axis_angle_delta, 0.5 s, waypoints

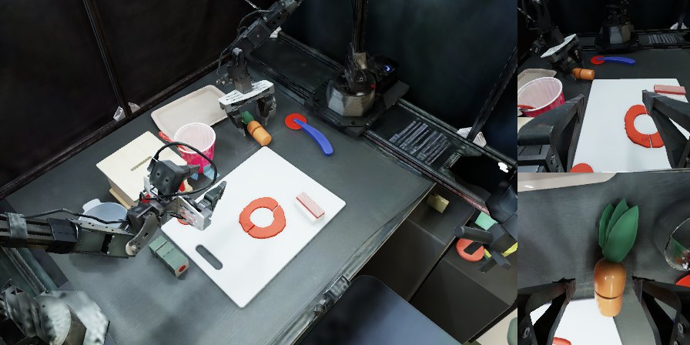R 127 -207 31, -28 8 -96, -22 -98 -2, 62. L -17 63 188, 13 -98 -15, -99 -12 -4, 62. Camera -459 367 867, 44 -44 -78, -71 -70 0

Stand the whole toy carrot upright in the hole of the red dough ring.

right position: -1.0 -0.4 -1.4; rotation: -0.80 0.53 0.28 1.5; gripper: 4.9
left position: 0.0 0.0 0.0; rotation: -0.95 -0.18 -0.24 0.1
